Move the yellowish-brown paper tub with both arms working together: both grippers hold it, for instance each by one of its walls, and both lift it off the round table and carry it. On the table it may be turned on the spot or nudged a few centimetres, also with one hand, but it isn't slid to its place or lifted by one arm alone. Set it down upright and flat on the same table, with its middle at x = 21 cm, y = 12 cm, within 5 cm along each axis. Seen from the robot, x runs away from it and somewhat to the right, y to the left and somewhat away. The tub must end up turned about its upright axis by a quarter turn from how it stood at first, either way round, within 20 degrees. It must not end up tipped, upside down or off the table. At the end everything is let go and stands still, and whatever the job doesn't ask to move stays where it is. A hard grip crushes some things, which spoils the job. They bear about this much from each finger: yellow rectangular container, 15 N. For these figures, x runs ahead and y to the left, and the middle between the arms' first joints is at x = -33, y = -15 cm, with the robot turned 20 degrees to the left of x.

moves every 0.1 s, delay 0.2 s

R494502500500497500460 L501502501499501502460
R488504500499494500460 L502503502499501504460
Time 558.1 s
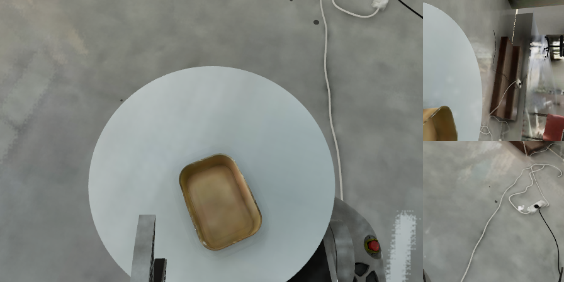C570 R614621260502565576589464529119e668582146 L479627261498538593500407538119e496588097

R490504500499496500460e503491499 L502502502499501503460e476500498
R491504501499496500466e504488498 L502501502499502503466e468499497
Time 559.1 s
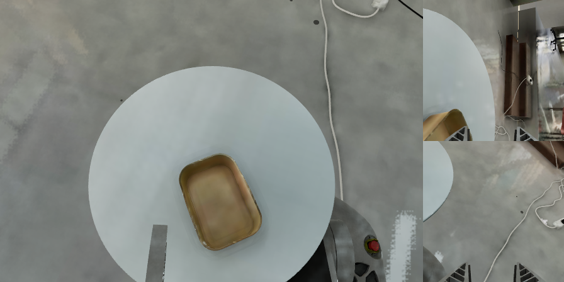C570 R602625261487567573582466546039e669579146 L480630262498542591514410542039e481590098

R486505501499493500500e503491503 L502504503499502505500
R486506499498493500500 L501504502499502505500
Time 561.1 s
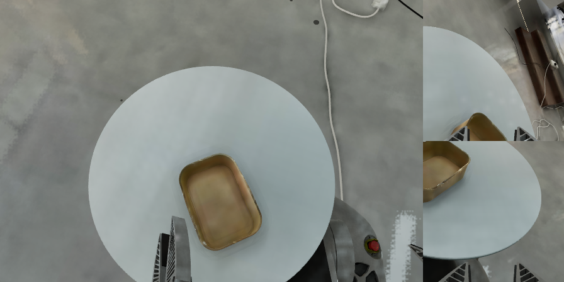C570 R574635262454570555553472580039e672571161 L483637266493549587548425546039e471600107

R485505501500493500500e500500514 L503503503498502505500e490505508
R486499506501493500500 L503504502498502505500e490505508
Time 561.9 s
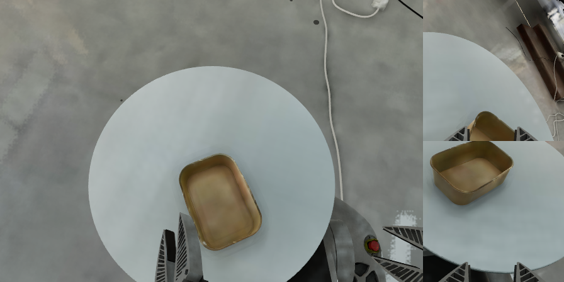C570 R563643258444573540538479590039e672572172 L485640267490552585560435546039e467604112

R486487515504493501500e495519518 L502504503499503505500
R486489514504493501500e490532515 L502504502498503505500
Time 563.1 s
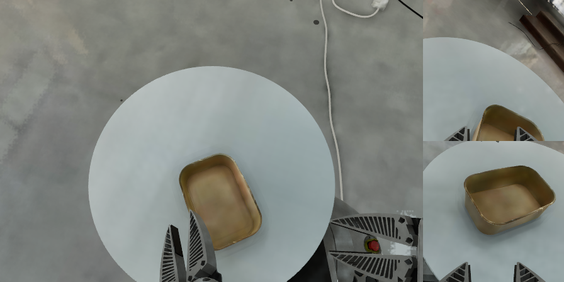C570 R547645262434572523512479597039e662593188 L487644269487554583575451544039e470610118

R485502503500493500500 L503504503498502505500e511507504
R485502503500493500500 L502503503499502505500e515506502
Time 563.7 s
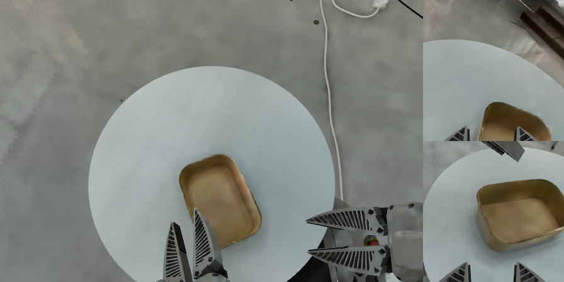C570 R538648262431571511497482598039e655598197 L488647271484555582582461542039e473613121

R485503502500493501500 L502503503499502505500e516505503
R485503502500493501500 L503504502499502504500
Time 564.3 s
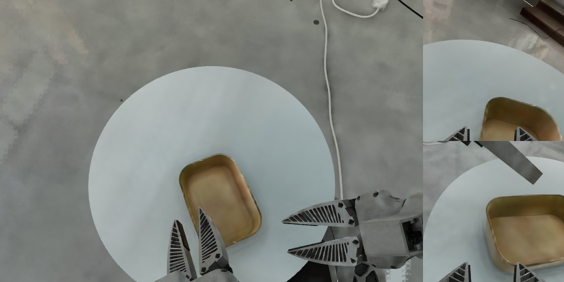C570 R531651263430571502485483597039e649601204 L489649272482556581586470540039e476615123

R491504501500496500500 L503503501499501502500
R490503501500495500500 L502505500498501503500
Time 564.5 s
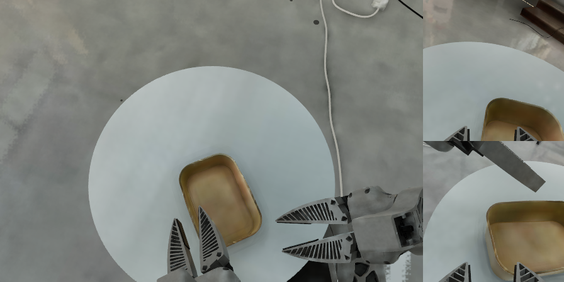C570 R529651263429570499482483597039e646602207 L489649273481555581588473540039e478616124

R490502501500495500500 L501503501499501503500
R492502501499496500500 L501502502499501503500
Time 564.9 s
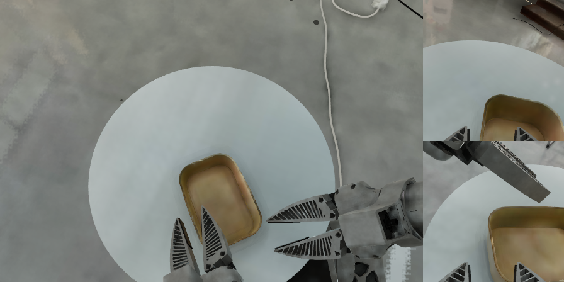C570 R525652263429570495477484596039e643602210 L490650272480556580589476539039e480617125

R495502500500497500500e500493508 L502502500499501501500
R496499503 L501503500
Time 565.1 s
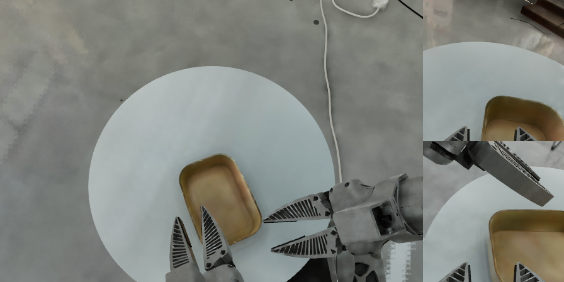C570 R523653263429570492474485595039e642602212 L490650273479556580590478538039e481617125

R495500501500498501500 L501502501500501502500
R495501498500497501500
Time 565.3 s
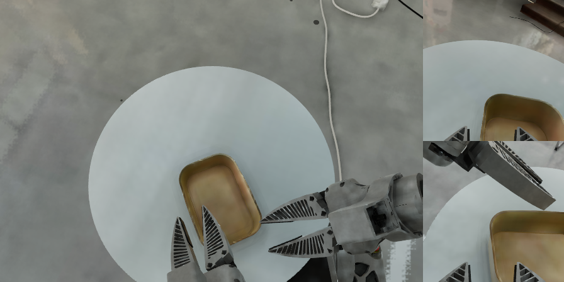C570 R523653263429570492473484595039e642601213 L490651273479557580590479538039e482618125

R496502498 L501500501500501502500e508501501
R496502500500498500500e499494508 L501500501e511502501
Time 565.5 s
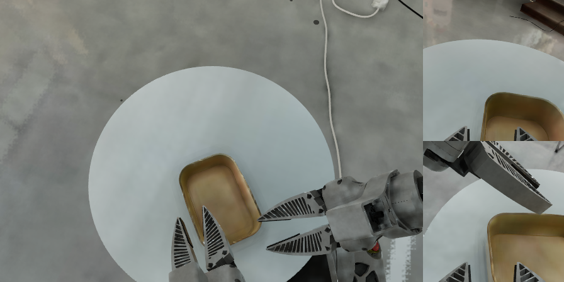C570 R522653264429570491472484595039e641601213 L490652273479556580590480538039e482618125

R497502500e499492509 L502502500
R497499503500498500500 L500501500499500502500
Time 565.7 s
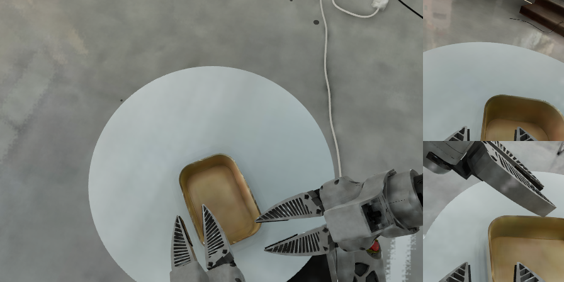C570 R521654263429570490471484594039e640601214 L490651273479556580591481537039e483618125

R498500501 L500502500
R497500499
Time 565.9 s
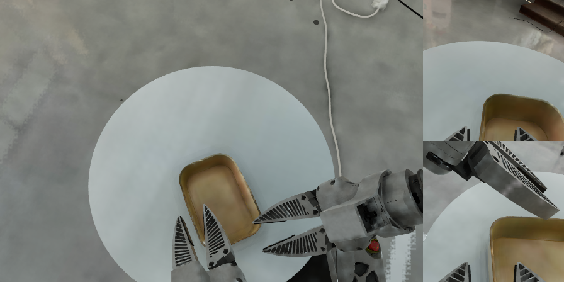C570 R521654263429570489470484594039e640599215 L491652273479556580591481537039e484618125

R497501498499498500500 L501500502
R497502498 L501500501499501502500
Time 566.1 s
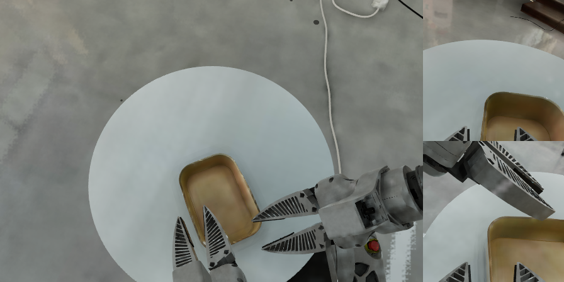C570 R520654264429570488469484594039e639599216 L491652273478556580591483537039e484618126

R497501499e500494506
R497502499500498500500e501492506 L500500501
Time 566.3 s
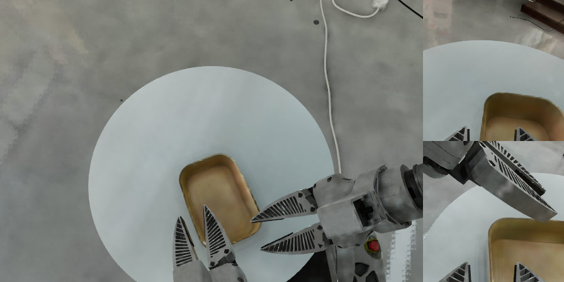C570 R520654264429570487468485594039e639599217 L491652273478556580591483537039e484618126

R498499503
R498499502 L499501501500500502500
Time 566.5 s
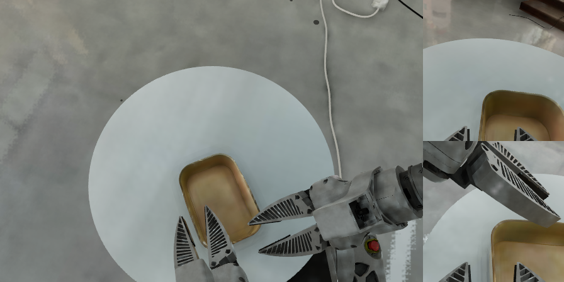C570 R519655263430570486467485593039e639598218 L491652273478557579592484537039e484618126

R497500499500499500500
R497501499 Le506500500
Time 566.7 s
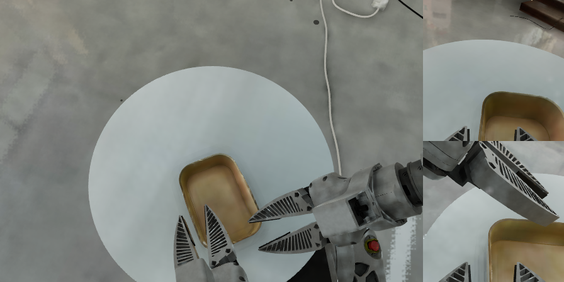C570 R519654264430570486466485593039e639597219 L491652273478557579592484537039e484619127

R498501499 Le506500499
L502501499
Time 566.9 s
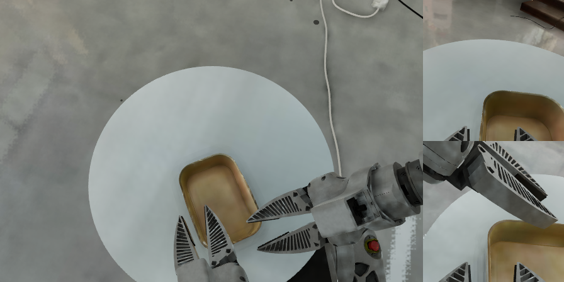C570 R518654264430570486466485593039e638597219 L491652274477556580592486537039e484619127

L502501499
hold
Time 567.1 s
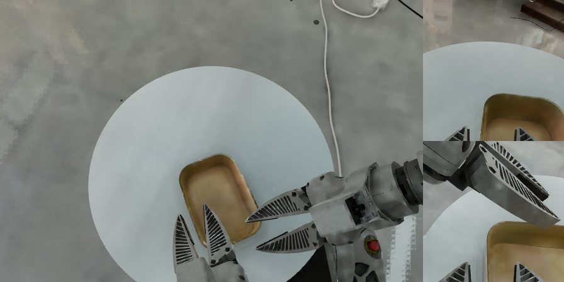C570 R518654264430570486466485593039e638597219 L491652274477556580592485537039e485619127

hold
hold
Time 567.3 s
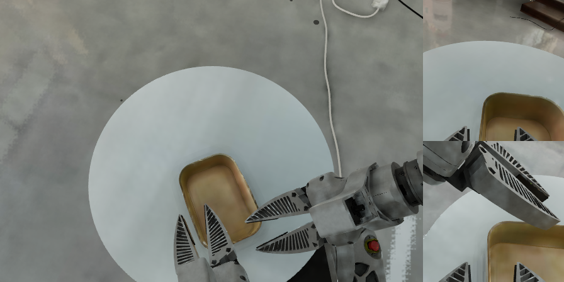C570 R518654264430570486466485593039e638597219 L491652274477556580592485537039e485619127

hold
hold
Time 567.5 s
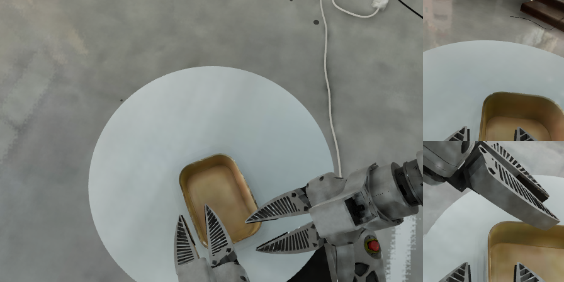C570 R518655264430570485466485593039e638597219 L491652274477556580592485537039e485619127

hold
R497503499 L498503501
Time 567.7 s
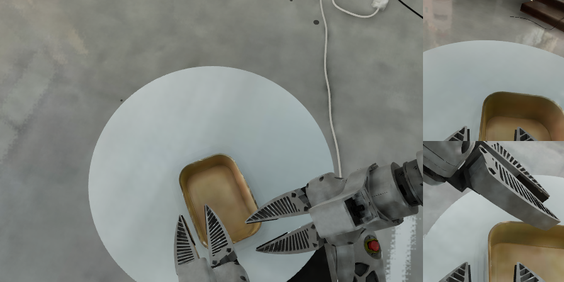C570 R518655263430570485466485593039e638597219 L491652274477556580592485537039e485619127

R493506497 L495506503500501500500
R490508497 L493509505
R490510497 L496509506
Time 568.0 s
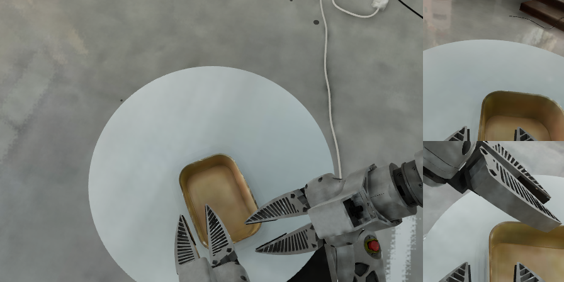C570 R517655263430570485465485593039e638598219 L491653274478556580592486536039e485619127

R491512497499502500500 L496509508500501500500
R491513497 L496509510
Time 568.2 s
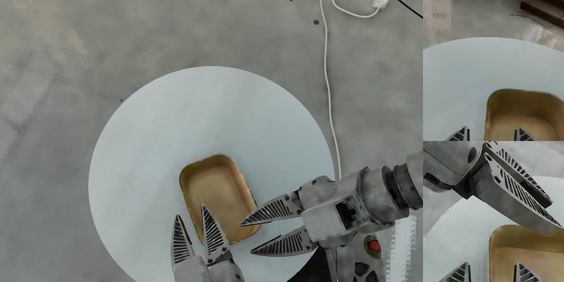C570 R515656262430570485465484592039e636598219 L490655274478557579592486536039e484619127

R491514497 L497510510
R491513498 L497510510
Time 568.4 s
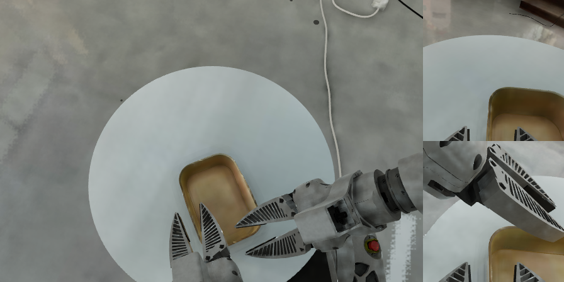C570 R513659262429569486466485593039e635600219 L489658276478557579593486535039e484619128

R491513498 L497509511
R491512498 L497509512
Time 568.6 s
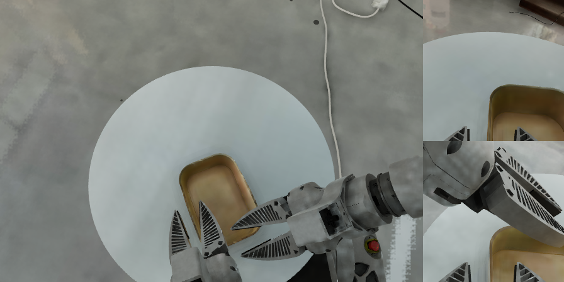C570 R511662261430570486466485593039e634601219 L488661278478557579593487535039e483620129

R494507498 L498504508
R495507499 L499504508
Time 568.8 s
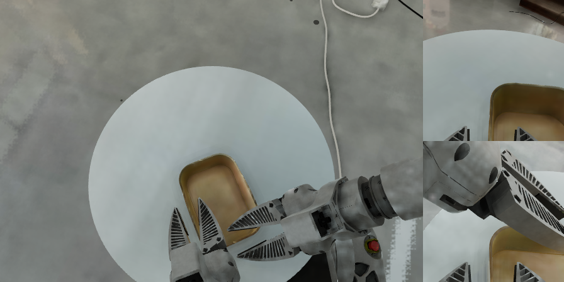C570 R510664261430570486466485593039e633602219 L488662279478557579593487535039e483620130

R494509499 L498506509
R495508498 L498505508
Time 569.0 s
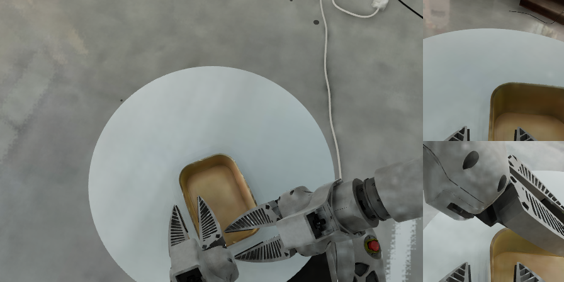C570 R509665261430570486466485593039e632602219 L488664280478557579593487535039e483621131

R495507499 L498503507
R495507499 L498504507
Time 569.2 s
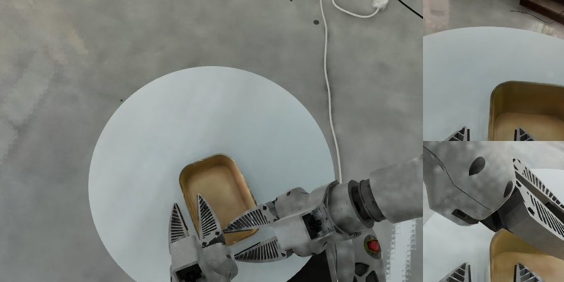C570 R508667260430570486466485593039e631603219 L487666281478557579593487535039e483621132

R496506499 L498503507
R497505499 L499502506
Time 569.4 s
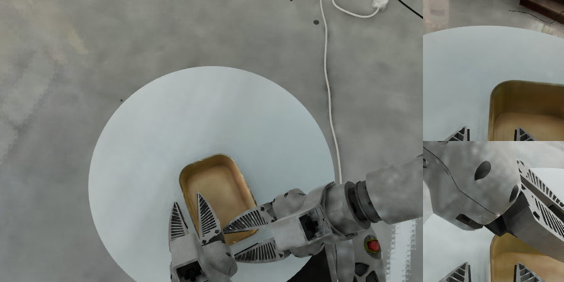C570 R507668260430570486466485593039e630604218 L487667282478557579593487535039e483622133

R498503500500501500468 L499499504501500499468
R499501500500501500468 L499498503501500499468
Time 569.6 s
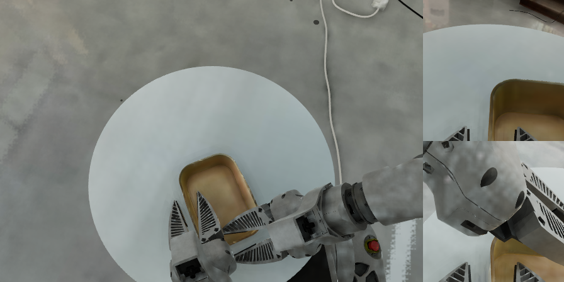C570 R507669260430570486466485593039e630604218 L487667283478557579593487535039e483622133

R500501500500500500485 L499498502501500500485
L499498502
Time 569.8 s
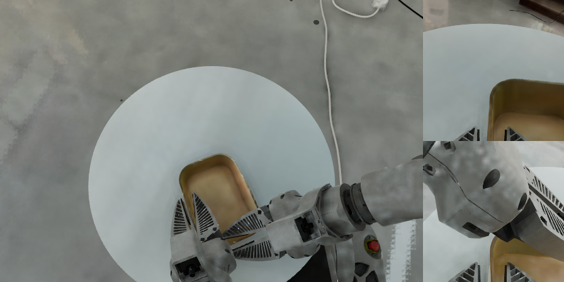C570 R506669260430570486467485593002e629604218 L487668283479557579593486535003e483622134

L499498502
L500498501
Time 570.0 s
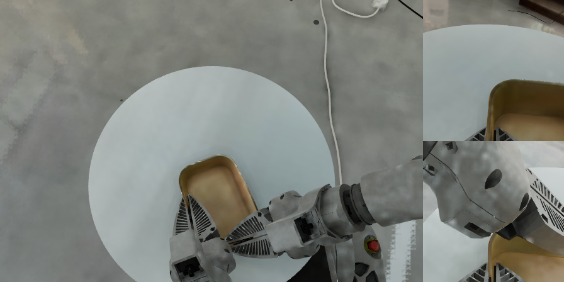C570 R506669260429569486466485593003e629604218 L487668283479557579593486535003e482622134

R500499500 L500496501
R500496500 L500494501
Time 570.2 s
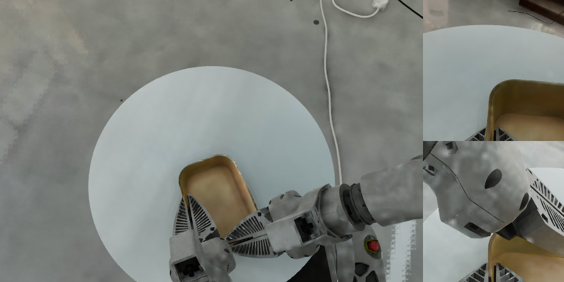C570 R506669260429569486466485593003e629604218 L487668284479557580593486535003e482622134

R500491501 L500490501
R501487502500501500500 L500487502
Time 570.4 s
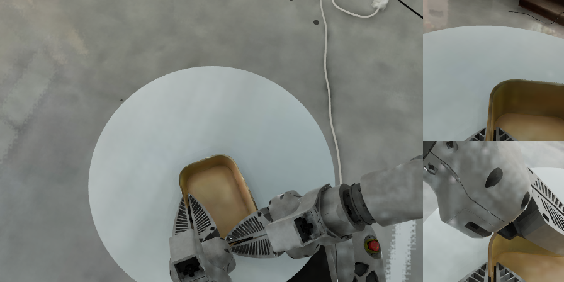C570 R506669260429569486466485593003e629604218 L487667284479557580593486535003e482622134

R501486502 L501486503501501500500
R501486502500502500500 L502486504500502500500
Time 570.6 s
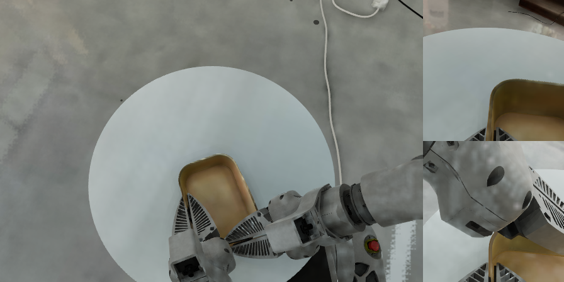C570 R506667260430570486467485593003e630604219 L487665284479557580593486535003e482622134

R500488502500503500500 L502489504500503500500
R500491503 L501491505
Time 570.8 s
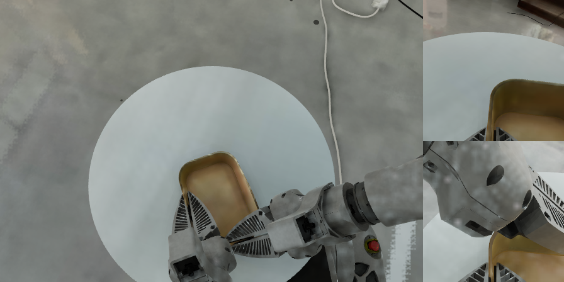C570 R506665260430570487467485593003e630603219 L487663284480557580593486534003e483622134

R500495501 L500495503
R500496501 L500497502
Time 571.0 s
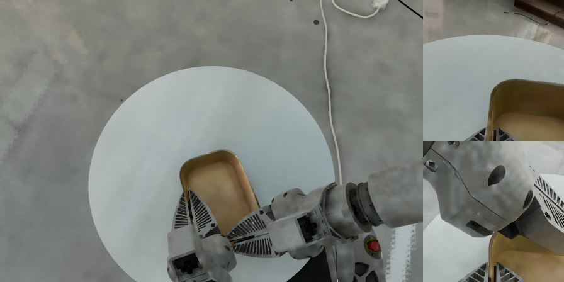C570 R506663261430570488469485594003e631603219 L488661285481557580594486532003e482623135

R500497500 L500498501
R500497500 L499498501
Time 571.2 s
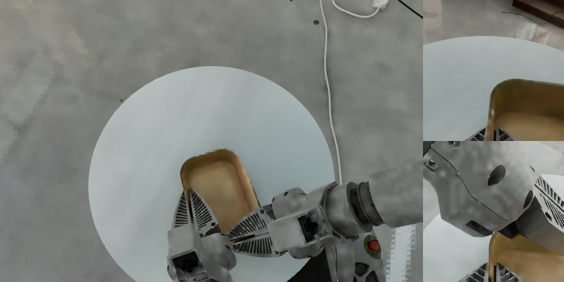C570 R506663261430570488469485594003e631602219 L488661285481557580594486532003e482623136

R500497500 L499498501
R500497500
R500498500
hold
